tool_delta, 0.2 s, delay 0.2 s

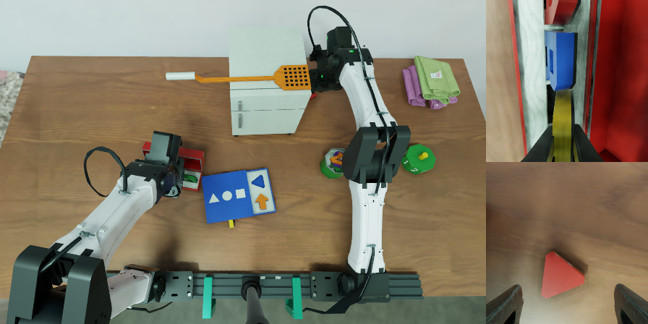R 251 732 533, -6 92 38, 99 0 16, 59. L -184 728 224, -5 94 33, 16 -32 93, 12. Camera 794, 1 94 34, 100 -1 0

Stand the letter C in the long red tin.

R500500500500500500501 L491482502501500501494
